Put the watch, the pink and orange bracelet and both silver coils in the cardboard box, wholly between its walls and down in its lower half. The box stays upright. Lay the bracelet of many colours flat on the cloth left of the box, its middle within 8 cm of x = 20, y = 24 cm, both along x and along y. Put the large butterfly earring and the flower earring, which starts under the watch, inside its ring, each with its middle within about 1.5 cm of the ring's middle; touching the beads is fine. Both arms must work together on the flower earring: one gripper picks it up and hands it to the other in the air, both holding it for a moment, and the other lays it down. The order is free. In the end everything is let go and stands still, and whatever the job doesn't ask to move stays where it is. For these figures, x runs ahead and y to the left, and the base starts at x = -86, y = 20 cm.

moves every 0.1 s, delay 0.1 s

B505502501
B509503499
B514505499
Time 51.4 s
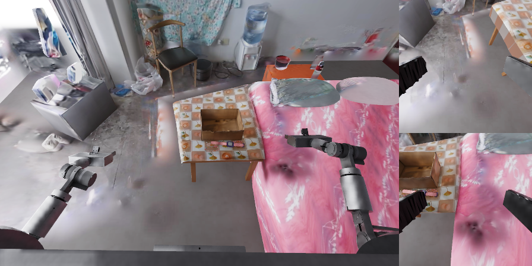C550 R631702419501566575600498501096e635666283 L370719400501568573600501498096e365669264 E500550

B518506498
B520507498
B521508497
B521508497
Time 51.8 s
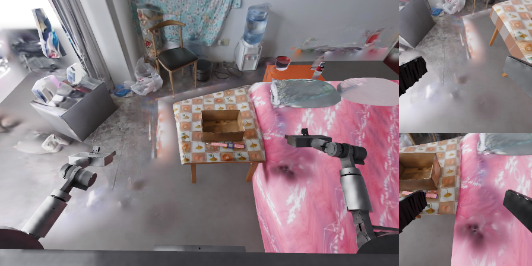C550 R631702415501566575600498500096e634666278 L371719399502568573600501497096e364668262 E500550

B521509497
B520509497
B520509497
B520508497
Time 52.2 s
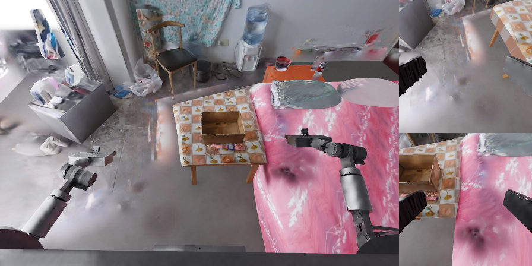C550 R631703412502566575600498499096e633667275 L370720397502568573600501496096e363670260 E500550

B521508497
B521508497
B521508497
B521509497
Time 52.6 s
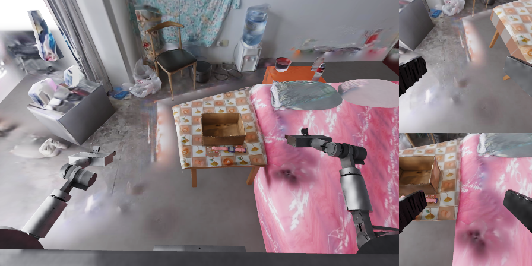C550 R630700415502566575600498499096e632664278 L370717401502568573600501496096e362667264 E500550

B521509497
B521509497
B521508497
B521508497
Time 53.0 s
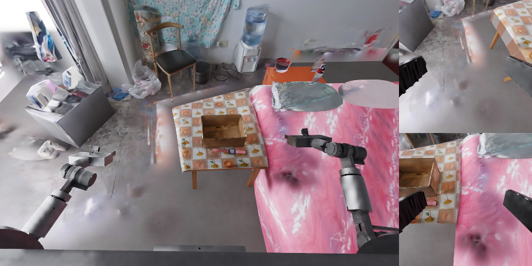C550 R630700414502566575600498500096e632664278 L369718400502568573600501496096e362667263 E500550

B520508497
B520508497
B520509496
B520509497
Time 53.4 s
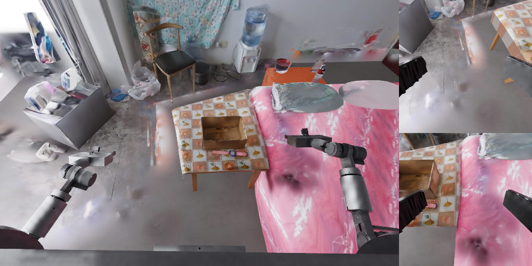C550 R632702413501566575600498500096e635666276 L372720397502568573600501497096e365669260 E500550

B521509497
B521508497
B521508497
B521508496
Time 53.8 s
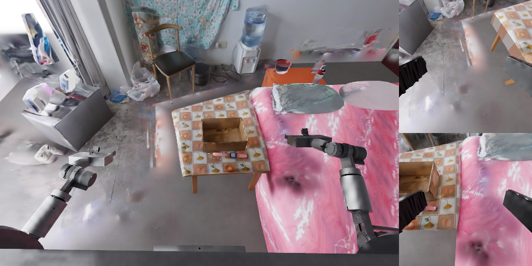C551 R634704412502566575600498499096e635668275 L373721398502568573600501496096e366671261 E500550

B521508496
B521509497
B521509497
B521509497
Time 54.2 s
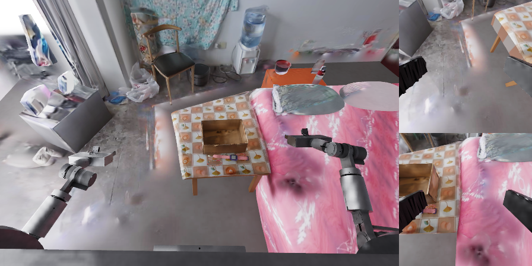C550 R627704414502566575600498499096e629668277 L366722400502568573600501496096e359671263 E500550

B520509497
B520508497
B520508497
B520508497
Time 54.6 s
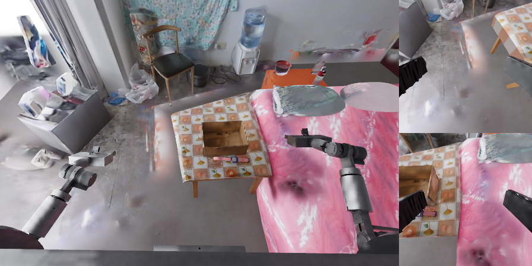C551 R637705409502566575600498499096e639669272 L376722394502568573600501496096e369671257 E500550

B521508497
B521509497
B521509497
B521509496
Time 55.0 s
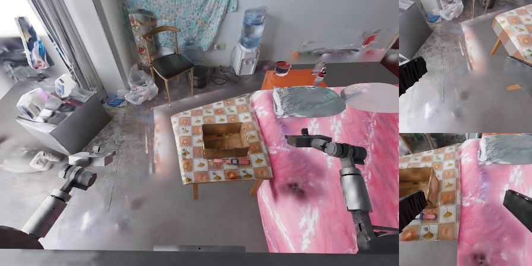C550 R630704414501566575600498500096e633668277 L369721397502568573600501497096e363671260 E500550

B521509497
B521508497
B521508496
B520508497
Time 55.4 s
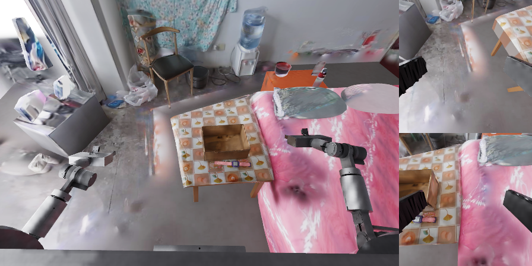C550 R636702416502566575600498500096e639666279 L375719401502568573600501497096e369668263 E500550

B520508497
B520509497
B520509497
B521509496
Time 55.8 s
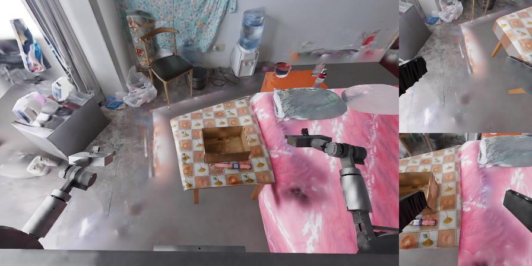C550 R631701415501566575600498501096e635665279 L370719398501568573600501498096e365668261 E500550

B521509497
B521508497
B521508497
B521508497
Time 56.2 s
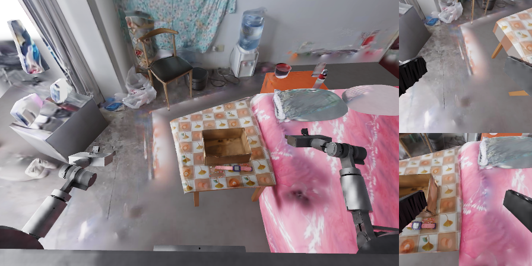C550 R633700416501566575600498500096e636664279 L373717400502568573600501497096e366667263 E500550

B520508497
B520509496
B520509497
B520509497
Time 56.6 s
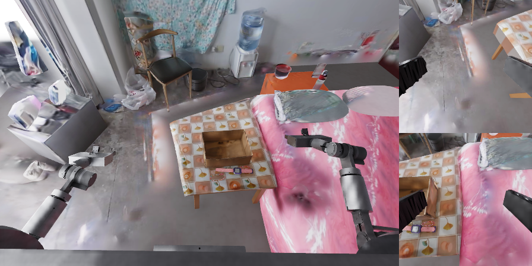C551 R631704411502566575600498500096e633668274 L370721396502568573600501497096e363671259 E500550

B521509497
B521508497
B521508496
B521508496
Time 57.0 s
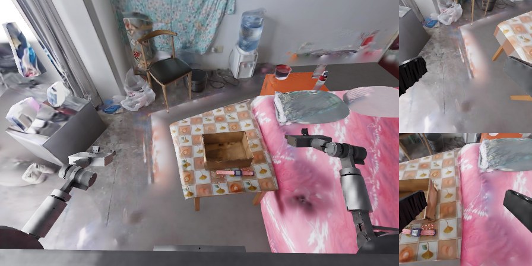C550 R633705416501566575600498500096e636669280 L372722400502568573600501497096e366672263 E500550

B521508497
B520509497
B520509497
B520509497
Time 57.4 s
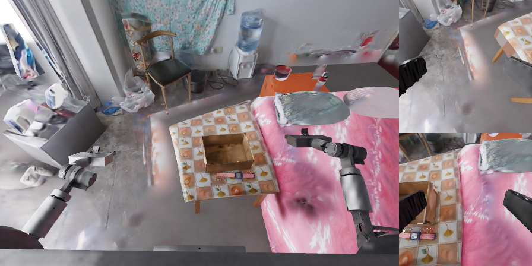C550 R633702414502566575600498499096e634666277 L372720400502568573600501496096e365669263 E500550

B521509497
B521508497
B521508497
B521508497
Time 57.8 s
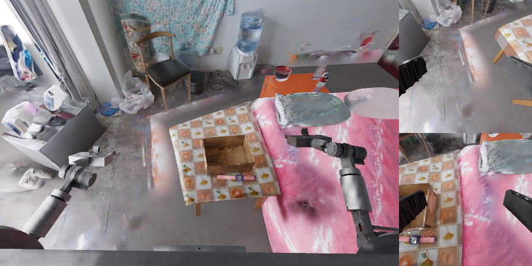C551 R633704413501566575600498501096e637668277 L372722396501568573600501497096e367671259 E500550

B520509497
B520509497
B520509496
B521509496
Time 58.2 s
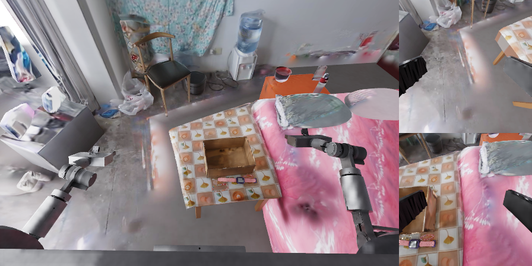C550 R632703416501566575600498500096e635667280 L372720400502568573600501497096e365670263 E500550

B521508497
B521508497
B521508497
B520509497
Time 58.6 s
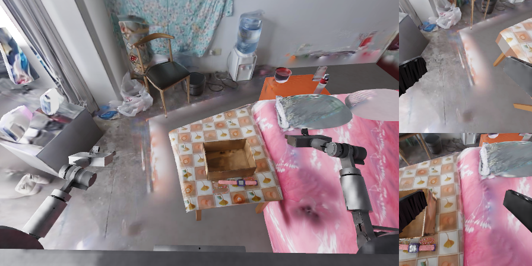C551 R633704413501566575600498501096e637668276 L372721394501568573600501498096e368671257 E500550

B520509497
B520509497
B520509497
B521508497
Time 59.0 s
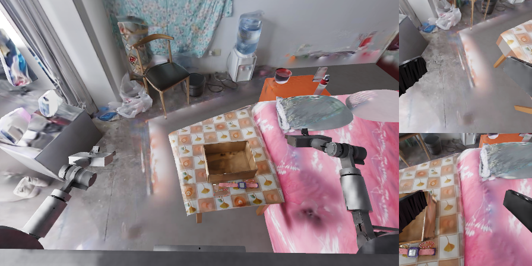C550 R630703416502566575600498499096e632667279 L370721402502568573600501496096e363670265 E500550

B521508497
B521508497
B521509496
B521509496
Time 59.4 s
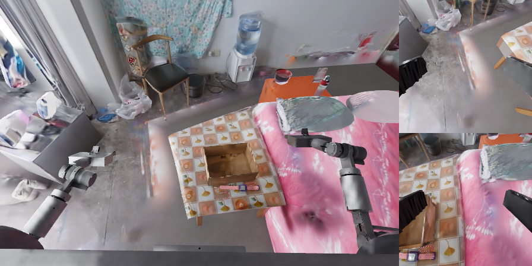C551 R631703412502566575600498500096e633667275 L370721397502568573600501497096e363670260 E500550

B520509496
B520509497
B520509497
B520508497
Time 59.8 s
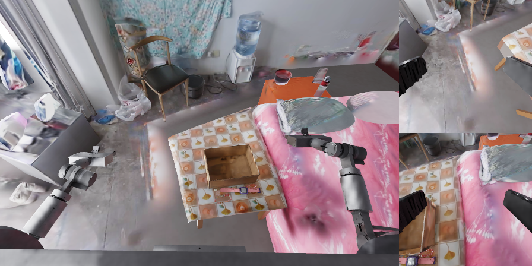C550 R632703413502566575600498499096e634667276 L371721398502568573600501496096e364670261 E500550

B521508497
B521508497
B521509497
B521509497
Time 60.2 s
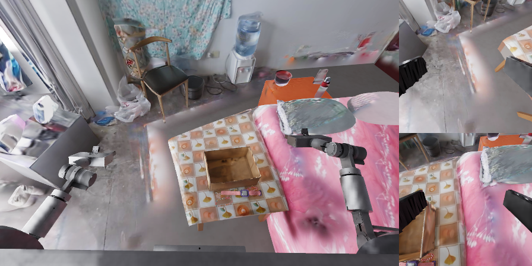C550 R636698415502566575600498499096e638662278 L375715401502568573600501496096e368665264 E500550

B520509497
B520509497
B520508497
B520508497
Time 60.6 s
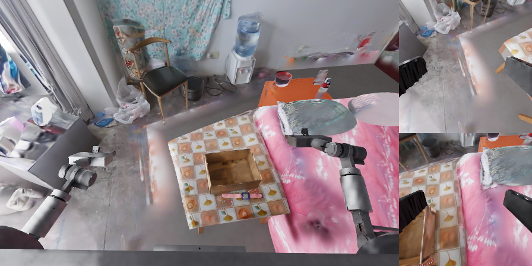C551 R632704412501566575600498500096e635668275 L371721396502568573600501497096e365671259 E500550

B521508497
B521509496
B521509496
B521509497
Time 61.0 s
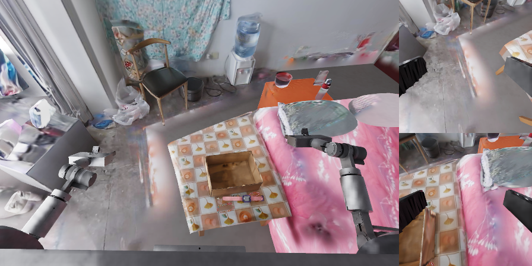C550 R630703416501566575600498501096e634667279 L369721397501568573600501498096e364670260 E500550

B520509497
B520509497
B520509497
B520508497
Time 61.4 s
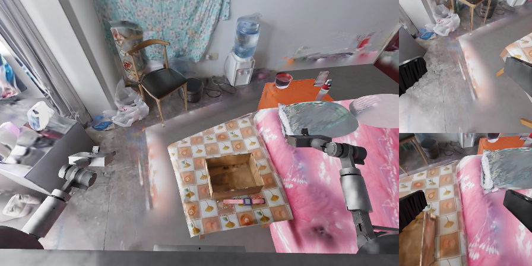C550 R631704418502566575600498500096e633668282 L370722404502568573600501496096e363671267 E500550

B520508497
B521508496
B521509497
B521509497
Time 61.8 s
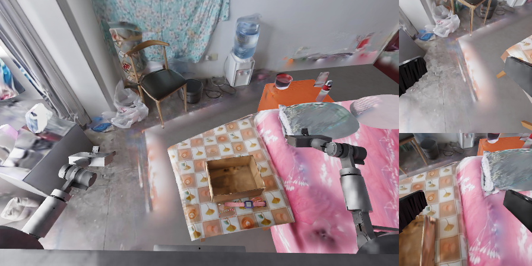C550 R629700414501566575600498500096e632664277 L368718397502568573600501497096e362667260 E500550

B521509497
B520509497
B520509496
B520508497
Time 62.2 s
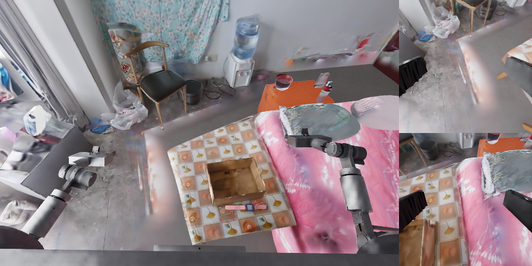C550 R633704413501566575600498500096e635668277 L372721397502568573600501497096e366671260 E500550

B520508497
B516507497
B511505498
B507504499
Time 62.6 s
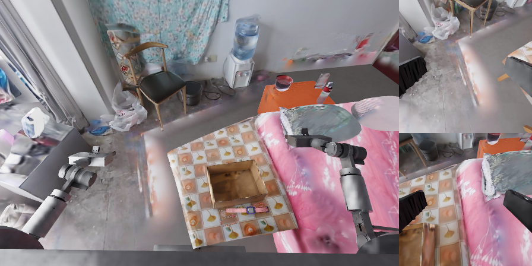C550 R632702418502566575600498499096e634666281 L372719404502568573600501496096e364669267 E500550

hold
hold
hold
R500507500e500507500 L500507500e500507500
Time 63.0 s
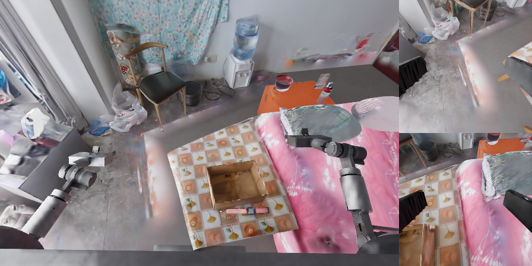C551 R628706410500566575600498502096e633670273 L368723390501568573600501499096e364673253 E500550

R500514500e500514500 L500514500e500514500
R500518500e500518500 L500518500e500518500
R500518500e500518500 L500518500e500518500
R500517500e500517500 L500517500e500517500
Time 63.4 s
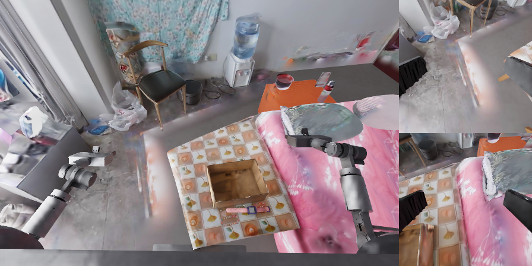C550 R632703417500566575600498502096e637667280 L372720397500568573600501499096e368670260 E500550

R500517500e500517500 L500517500e500517500
R500517500e500517500 L500517500e500517500
R500518500e500518500 L500518500e500518500
R500518500e500518500 L500518500e500518500
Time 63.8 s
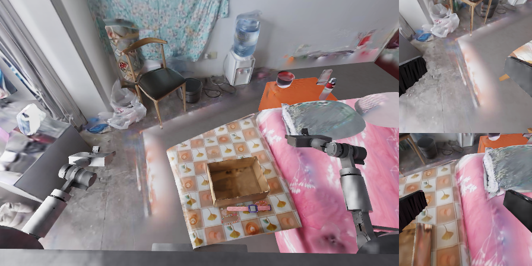C550 R634702414502566575600498500096e636666277 L373719399502568573600501497096e367669262 E500550

R500518500e500517500 L500518500e500517500
R500517500e500517500 L500517500e500517500
R500517500e500518500 L500517500e500518500
R500518500e500518500 L500518500e500518500
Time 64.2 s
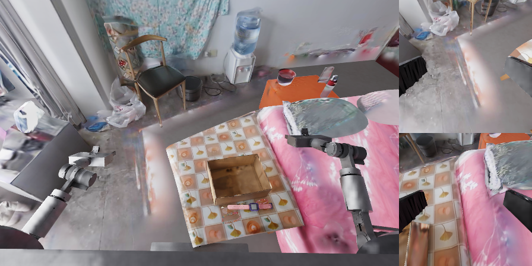C550 R627703413501566575600498501096e631667276 L367721396501568573600501498096e361670258 E500550

R500518500e500517500 L500518500e500517500
R500517500e500517500 L500517500e500517500
R500511500e500512500 L500511500e500512500
R500506500e500506500 L500506500e500506500
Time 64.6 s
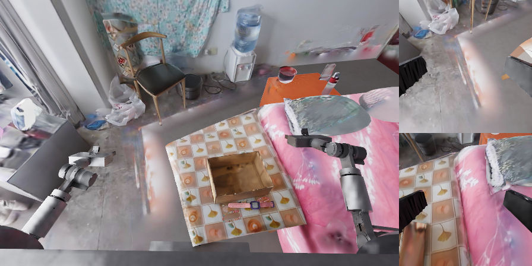C550 R633704417502566575600498500096e635667280 L372721402502568573600501497096e366670265 E500550

R500503500e500504500 L500503500e500504500
R500503500e500505500 L500502500e500505500
R500503500e500506500 L500503500e499506500
R500503500e500504500 L500504500e500504500
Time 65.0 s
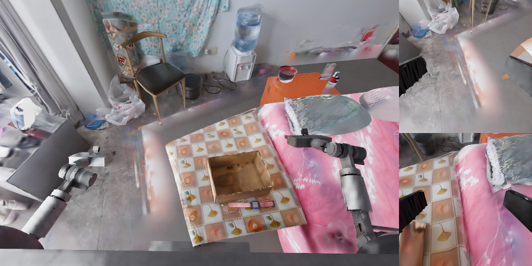C550 R627704415502566575600498499096e629668278 L367722401502568573600501496096e359671264 E500550

R500503500e500503500 L500503500e500503500
R500503500e500504500 L500503500e500504500
R500503500e500505500 L500502500e500505500
R500503500e501506500 L500502500e499506500
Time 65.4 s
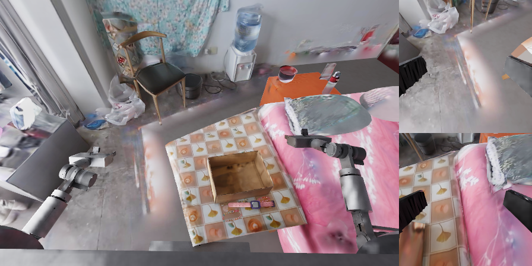C550 R627705415502566575600498499096e629668278 L366722401502568573600501496096e359671264 E500550

R500503500e500505500 L500504500e499505500
R500503500e500504500 L500503500e500504500
R500503500e500505500 L500503500e500505500
R500503500e500506500 L500503500e500506500
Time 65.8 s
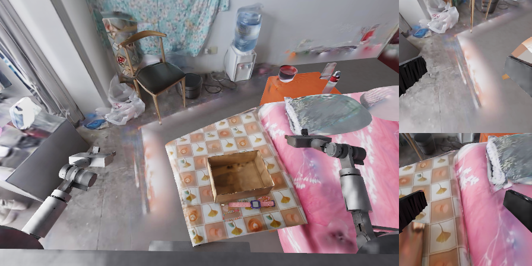C550 R627705415502566575600498499096e629668278 L366722401502568573600501496096e359671264 E500550

R500504500e500504500 L500503500e500504500
R500503500e500503500 L500503500e500503500
R500503500e500504500 L500503500e500504500
R500503500e501505500 L500503500e499505500
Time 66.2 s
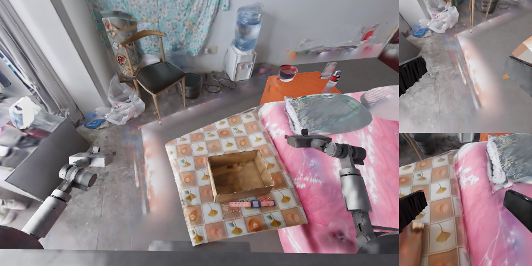C550 R633705409501566575600498500096e636669272 L372723392502568573600501497096e366671255 E500550

R500503500e501506500 L500503500e499506500
Re500504500 L500502500e500504500
Re500502500 Le500502500
Re500502500 Le500502500
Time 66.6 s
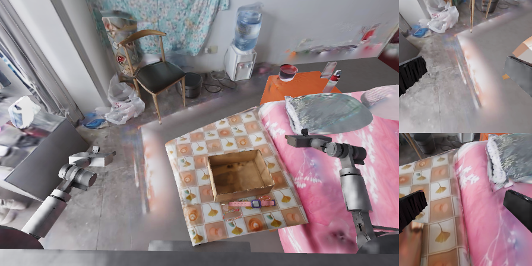C550 R633705409501566575600498500096e635669272 L372722392502568573600501497096e366671255 E500550

Re500502500 Le500502500
Re500502500 Le500502500
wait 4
R492501489499500500469
R485502478497500500469
R476505465495500500492
R468505454494500501500
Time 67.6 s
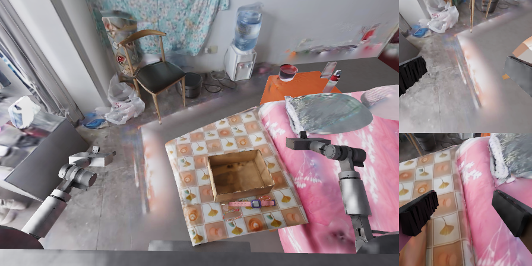C550 R628705402501569573600498500067e633670267 L372722392502568573600501497096e366671255 E500550

R464506450494500501500
R464506449494499500500
R464507449493499500500
R465506449493500501500
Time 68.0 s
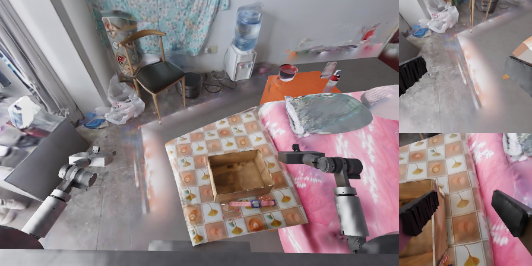C550 R613707380501576566600498501066e624671253 L372722392502568573600501497096e366671255 E500550

R464505449493500501500
R464506449493500500500
R464506449494500501500
R464506449494500501500
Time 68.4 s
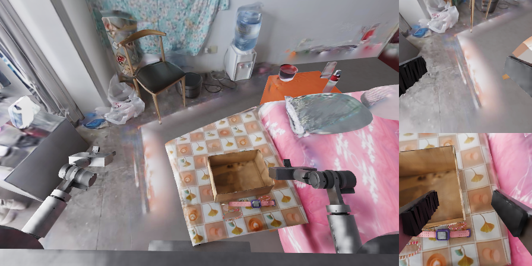C550 R597710358500582557600499501066e614670239 L372722392502568573600501497096e366671255 E500550

R465511450493500501500
R465517451493499501500
R473534463495499500500
R482550475497500500500
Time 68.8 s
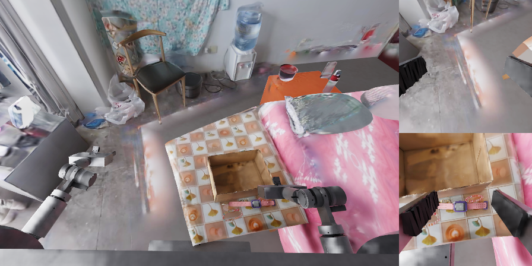C550 R582717337499587549600500502066e606667225 L372722392502568573600501497096e366671255 E500550

R491554486
R498553496
R501544499
R501536499
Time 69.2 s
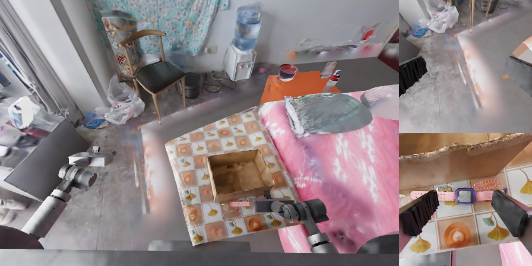C550 R578739333499588548600500502066e608666221 L372722392502568573600501497096e366671255 E500550

R500524500
R500515500
R500508500
R501502500
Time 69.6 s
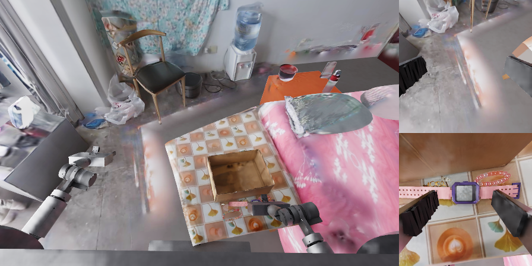C550 R578748332499588547600500502066e609667223 L372722392502568573600501497096e366671255 E500550

hold
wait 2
R500503502
R500506504
R499511506
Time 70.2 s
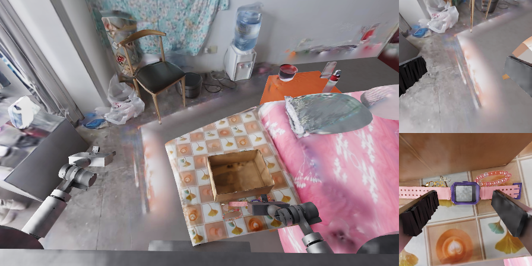C550 R578749333499588547600500502066e609667224 L372722392502568573600501497096e366671255 E500550

R499515508499499500500
R500515506
R501514503
R500512501
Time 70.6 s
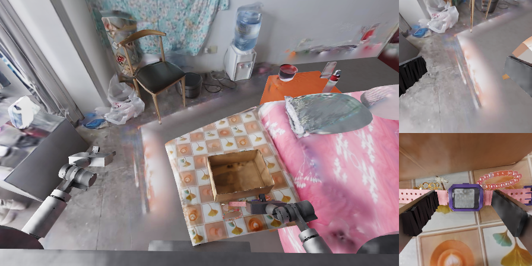C550 R578755336499588547600500503066e609668227 L372722392502568573600501497096e366671255 E500550

R500510501
R500507500
R500504500
R501502500
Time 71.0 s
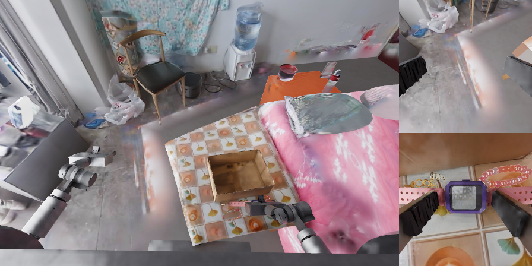C550 R578759336499589547600500503066e610668229 L372722392502568573600501497096e366671255 E500550

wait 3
R500501500
R500502500
hold
R500501500
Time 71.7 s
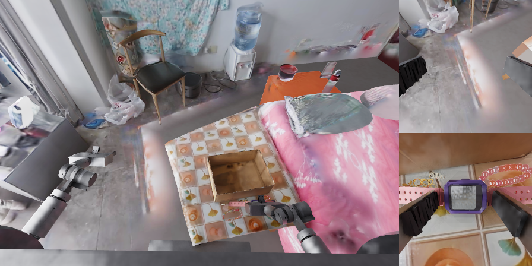C550 R578760336499589547600500503066e610668229 L372722392502568573600501497096e366671255 E500550

R500502500
R500502500
R500502500
R500502500
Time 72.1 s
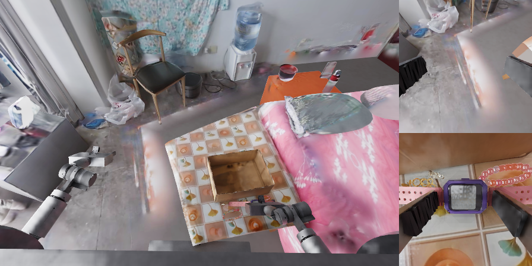C550 R578760336499589547600500503066e610668229 L372722392502568573600501497096e366671255 E500550

R500502500
R500502500
R500502500
R500500500
